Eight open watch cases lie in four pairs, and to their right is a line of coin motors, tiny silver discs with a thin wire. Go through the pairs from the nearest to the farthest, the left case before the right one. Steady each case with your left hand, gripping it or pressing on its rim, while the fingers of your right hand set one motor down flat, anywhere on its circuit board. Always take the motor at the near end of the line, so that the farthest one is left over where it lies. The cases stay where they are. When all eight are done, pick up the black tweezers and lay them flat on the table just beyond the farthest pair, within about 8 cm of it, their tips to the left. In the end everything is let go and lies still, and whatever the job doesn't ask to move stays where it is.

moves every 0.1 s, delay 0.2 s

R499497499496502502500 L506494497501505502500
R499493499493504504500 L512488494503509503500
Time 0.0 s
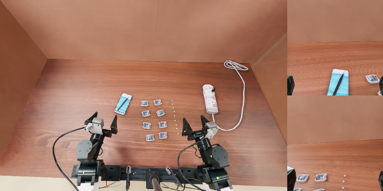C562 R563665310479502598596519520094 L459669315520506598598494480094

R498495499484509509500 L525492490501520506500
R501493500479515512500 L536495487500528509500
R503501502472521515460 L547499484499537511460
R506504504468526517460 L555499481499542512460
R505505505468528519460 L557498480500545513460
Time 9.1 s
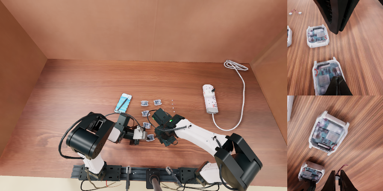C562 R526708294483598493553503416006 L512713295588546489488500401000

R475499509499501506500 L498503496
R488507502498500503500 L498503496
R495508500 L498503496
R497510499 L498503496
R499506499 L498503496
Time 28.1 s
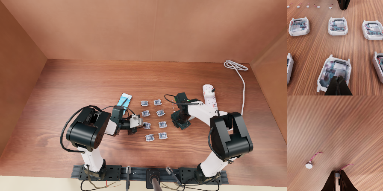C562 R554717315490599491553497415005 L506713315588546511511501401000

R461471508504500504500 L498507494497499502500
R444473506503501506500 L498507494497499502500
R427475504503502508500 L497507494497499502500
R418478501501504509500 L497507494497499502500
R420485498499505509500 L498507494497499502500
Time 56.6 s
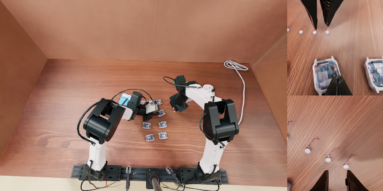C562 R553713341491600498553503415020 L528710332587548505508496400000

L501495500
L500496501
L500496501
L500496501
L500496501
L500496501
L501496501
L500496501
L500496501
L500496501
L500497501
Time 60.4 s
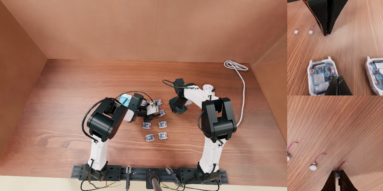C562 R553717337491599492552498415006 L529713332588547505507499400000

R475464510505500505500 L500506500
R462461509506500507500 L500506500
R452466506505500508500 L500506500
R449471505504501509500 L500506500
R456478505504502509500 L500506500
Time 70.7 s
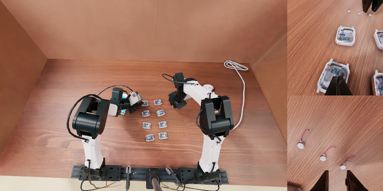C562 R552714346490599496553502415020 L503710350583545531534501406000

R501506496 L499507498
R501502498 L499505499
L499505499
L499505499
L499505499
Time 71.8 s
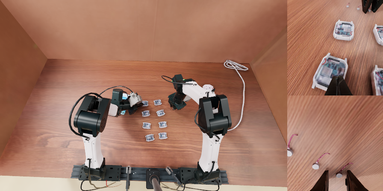C562 R552717345491599493553499415020 L503713349584546529534498406000

R500497499500500500495 L499504500
R500496500 L499504500
R499488506503500501500 L499504500
R497481512506500501500 L499504500
R488474514506500502500 L499504500
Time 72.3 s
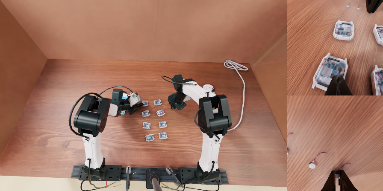C562 R553717344491599491553497415006 L503713349584546529534498406000

R480468515507500503500 L499504500
R460469516506500504500 L499504500
R445473514505501505500 L499504500
R427477517505502506500 L499504500
R419484514502503507500 L499504500
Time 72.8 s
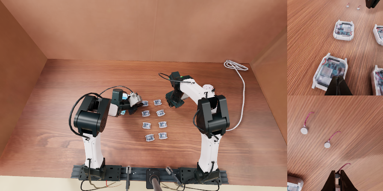C562 R546711346490599493554499416006 L503713349584546529534498406000

R423490513501504507500 L499504500
R429490513502505507500 L499504500
R445492511502505506500 L499504500
R456495510502505505500 L499504500
R475501507501504503500 L499504500
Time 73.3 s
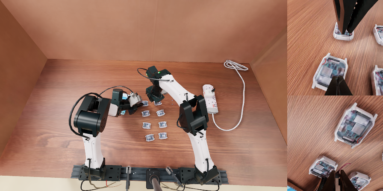C562 R515706352484599495556505417006 L503713349584546529534498406000

R488506506501503502500 L499504500
R497511502500503501500 L499504500
R500513499499502500500 L499504500
R501512497 L499504500
R501509498 L499504500
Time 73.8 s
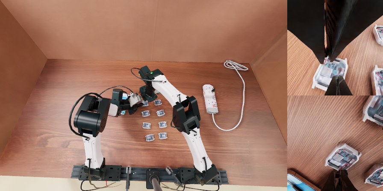C562 R507708353482598496554507416006 L503713349584546529534498406000

R500506500 L499504500
R500505500 L499504500
R500504500 L499504500
R500504500 L499504500
R500504499 L499504500
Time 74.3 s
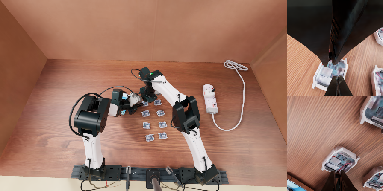C562 R508710353482598495553505416006 L503713349584546529534498406000

R500503499 L499504500
L499504500
L499504500
L499504500
L499504500
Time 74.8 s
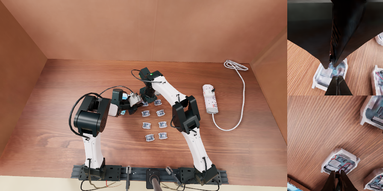C562 R508711352482598495553505415006 L503713349584546529534498406000

R501505499 L499504500
R501510499499500499500 L499504500
R502512497497500498500 L499504500
R502512497497500498500 L499504500
R501508498 L499504500
R500503500 L499504500
R501502499 L499504500
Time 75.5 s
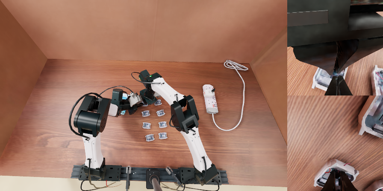C562 R508716351483598492553502415006 L503713349584546529534498406000

R501502499 L499504500
R501502499 L499504500
R501503499 L499504500
R501503499 L499504500
R501502499 L499504500
R501502499 L499504500
R501502499 L499504500
R501502499 L499504500
R501502499 L499504500
R500497501500500500506 L499504500
R499491502501500501506 L499504500
R498483503503500502500 L499504500
R497476504504500503500 L499504500
R500467508506501503500 L499504500
R503457512508502505500 L499504500
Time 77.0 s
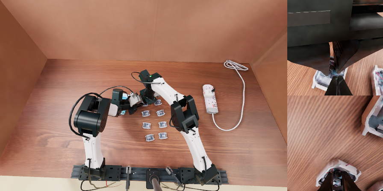C562 R508716352483598493553503415010 L503713349584546529534498406000

R511455512508502504500 L500492504503499501500
R519454510507501503500 L500480507506499501500
R538460510506500501510 L500470509509499500500
R553468509506499499510 L501460512512499500500
R566474508506498498505 L513455515511501500500
R571476509507497497500 L525450517511504499500
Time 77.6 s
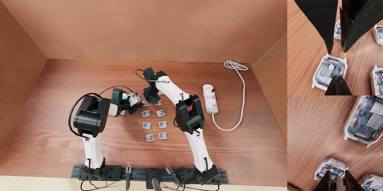C562 R515711352483598494550503414018 L503713349583547529534498406000

R570478510507495496500 L545458518507508499500
R566480511508494496500 L559464518505511499500
R560483513509493494500 L554471516504510498500
R556484513509492492500 L543482514503507498500
R536489512508493494500 L523492510501503499500
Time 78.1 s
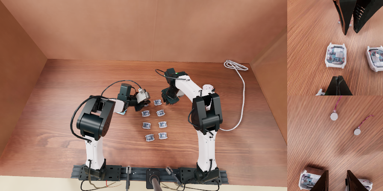C562 R543712350487599491549499413020 L516706351585548521525498403000

R519494510507494496500 L511494509
R500494507506496500500 L505496506503500498500
R490495504504498502500 L504498503503500498500
R491491504504499502500 L504494503504500498500
R492490504504499502500 L504491503504500498500
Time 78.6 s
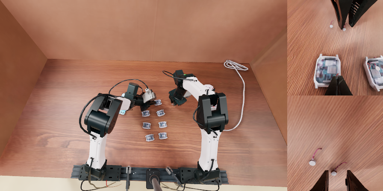C562 R554716351491599493551498414020 L523711351585550515521495402000

R495489504503499501500 L504489502503500498500
R496487505504499501500 L503490501503500498500
R497487506504499501500 L503490501503500498500
R497487505504499501500 L503490501503500499500
R497487506504499501500 L503490501
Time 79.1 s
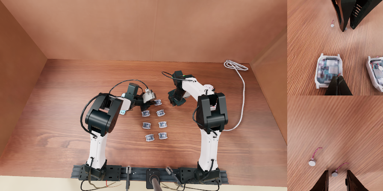C562 R553717351491599493552499415020 L523711351586549516521496402000

R497487505503499501500 L503490501
R498488505503500501500 L502490502
R498489505503500501500 L501491502
R499492505 L501491502
R499495503 L501491502
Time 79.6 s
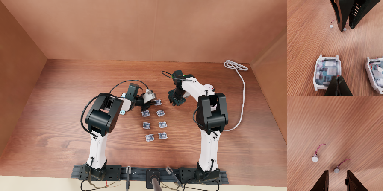C562 R552715351490599495552501415020 L523711351586549516521496402000

R499498503 L501492502
R499498503 L500495502
R500499503
hold
hold
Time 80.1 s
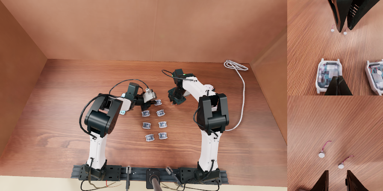C562 R552714352490599496552502415020 L524709351586548517521498402000

hold
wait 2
R501506498499500499500 L501505499
R501510496497500499500 L502510498
R501513495496500499500 L502515497
R501517494496500499500 L501522494497501501500
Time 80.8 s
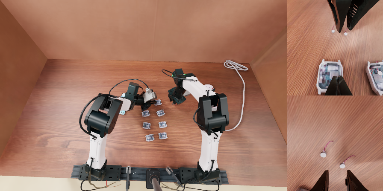C562 R552713353490599497552503415020 L524708352586547518521500402000

R501518494495500498500 L501527493495501501500
R502519492495500498500 L501531493494501501500
R502518493495500498500 L500530493494501501500
R502516493495500499500 L500525493495501501500
R502516493495500499500 L500520493495501501500
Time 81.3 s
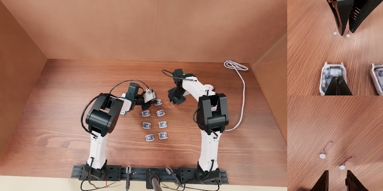C562 R552714353490599496552502415020 L525710352587546519521501402000

R501516494496500499500 L500519493495501501500
R501516494496500499500 L500519493495501501500
R502513494496500499500 L500519493495501501500
R501509495497500499500 L501516494496501501500
R501504497 L501509495
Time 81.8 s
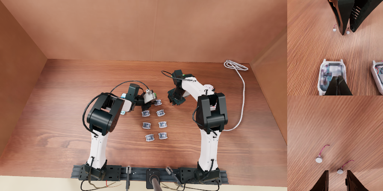C562 R552716352490599494552500415020 L525712352587547518521501402000

R500502498 L501507496
R501502498 L500507496
R500502499 L500507497
R500502498 L500506497
R500501498499500499486 L500506497
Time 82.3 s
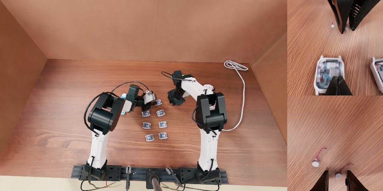C562 R552717351490599493552499415020 L525713352587547517520500402000

R501499498499500499486 L500506497
R500498499500500499494 L500506497
R500497500 L500506497
R499489505503500501500 L500506497
R498481510505500501500 L500506497
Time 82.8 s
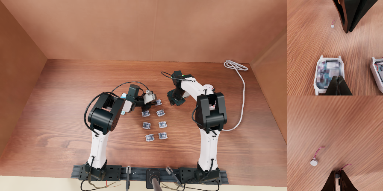C562 R552717351490599492553498415006 L525713352587547517520500402000

R493474510505500502507 L500506497
R488468511505500502500 L500506497
R473468511504500503500 L500506497
R460471511503501504500 L500506497
R450476512503501506500 L500506497
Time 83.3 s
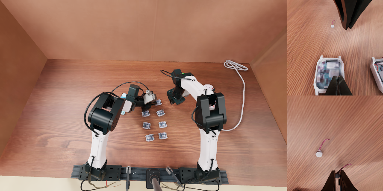C562 R550713352491599492553498415006 L525713352587547517520500402000

R448486509501502506500 L500506497
R457495506500503505500 L500506497
R466497506500503505500 L500506497
R482504501499503503500 L500506497
R494511498498503501500 L500506497
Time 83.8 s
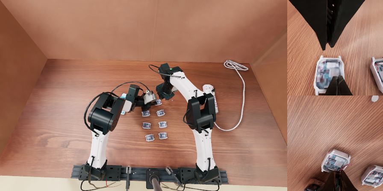C562 R530707356485599494555503417005 L525713352587547517520500402000

R500513497498503500500 L500506497
R501515497 L500506497
R502513496 L500506497
R501510496 L500506497
R501506497 L500506497
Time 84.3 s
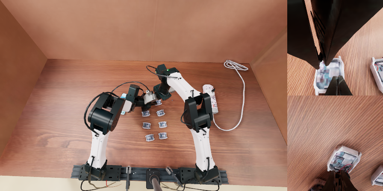C562 R529709356484599494554503416005 L525713352587547517520500402000

R501505497 L500506497
R501505497 L500506497
R501505497 L500506497
R501504497 L500506497
R501503498 L500506497
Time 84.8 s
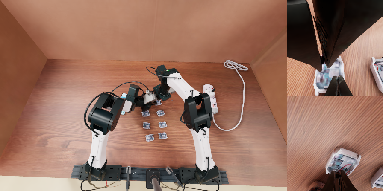C562 R529711355484598493553502415005 L525713352587547517520500402000

L500506497
L500506497
L500506497
L500506497
R501503500499500500500 L500506497
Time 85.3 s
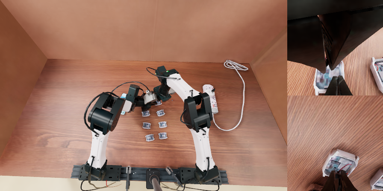C562 R529712355484598492553502415005 L525713352587547517520500402000

R501507500498500499500 L500506497
R502511499497500499500 L500506497
R502512499497500499500 L500506497
R501506500 L500506497
R501502501499500499500 L500506497
L500506497
R501501502 L500506497
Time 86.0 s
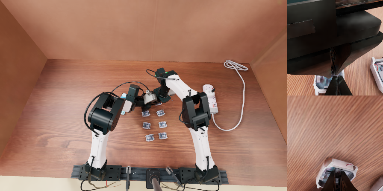C562 R529716354485598489553498415005 L525713352587547517520500402000

R500501503 L500506497
R501501503 L500506497
R500501503 L500506497
R500501503 L500506497
R500501503 L500506497
R501501503 L500506497
L500506497
L500506497
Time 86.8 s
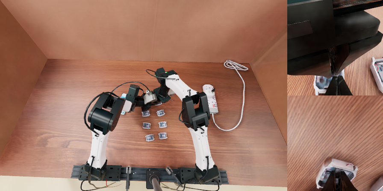C562 R529716354486598488553497415005 L525713352587547517520500402000

R499495502502500501514 L500506497
R498490503503500501506 L500506497
R497483506505500502500 L500506497
R498475507506500503500 L500506497
R500465510508501504500 L500506497
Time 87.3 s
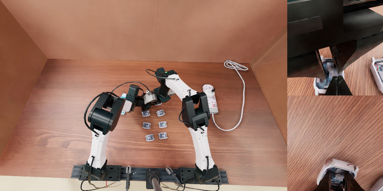C562 R529716354485598488552497415013 L525713352587546517520500402000

R503456514511502505500 L500506497
R503444514512501504500 L501494500501500500500
R504436513512501504500 L502481503504500499500
R515437501510500501509 L502472505506499498500
R526442488507500498509 L503462507508499497500
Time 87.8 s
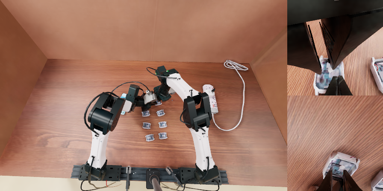C562 R529709356484598492552502415012 L525713352587546517520500402000

R540446476506499495505 L499449510507498499500
R550452468505499492500 L494437515507495501500
R565452463506497488500 L478433519504489508500
R575450460507495485500 L465435522501483514500
R566459466507494487500 L451441525498477520524
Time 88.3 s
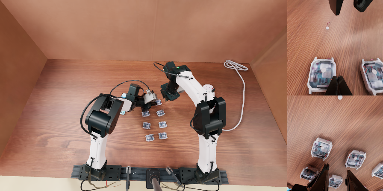C562 R540695348488599495550502414020 L524709348585551514521493402000

R550471473506495489500 L441448530498474525524
R522493482502496495500 L436461530495472528515
R502508489499498499500 L434471529494472530500
R498506492 L431478527493471531500
R499502494 L430481526493471531500
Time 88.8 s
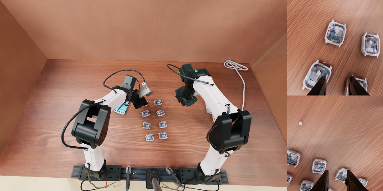C562 R558686337500600497552498414020 L503701347554583513550481415024

R500501493 L425491524491470531500
R500500494 L420502520488470531500
R500500494 L433512517491475526500
R500500494 L450517516496481521500
R500498495 L474514513501489514500
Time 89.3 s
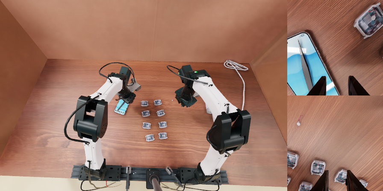C562 R558687337500600497552498414020 L481703350518598504577489437024

R499495498 L488508510504495509500
R499494499 L493497510506497506500
R499494500 L494493509506498504500
R500494500 L494492506504498503500
R500496500 L493492505504498503500
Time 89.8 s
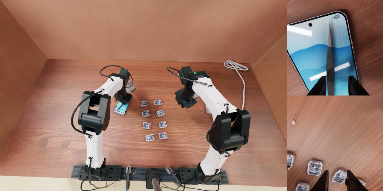C562 R558688335500600496552497414020 L474712351504600500584497445024

R500498500 L493492506504498503500
L493492505504499502500
L494492505503499502500
L496492503503499501500
L498492503
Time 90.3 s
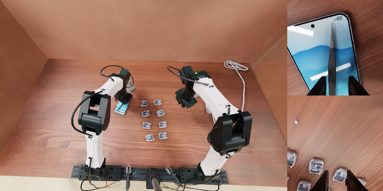C562 R558687336499600498552498414020 L474712352502600501584499446024

L499492503
L500492503
L500492503
L500494502
L500497501
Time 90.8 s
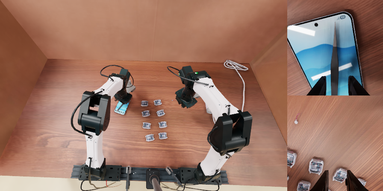C562 R558687336499600498552498415020 L473711352501600502584500446024

hold
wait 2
L495499508501503500500
L491497515502506500500
L492499515501505500500
L495502513501505500500
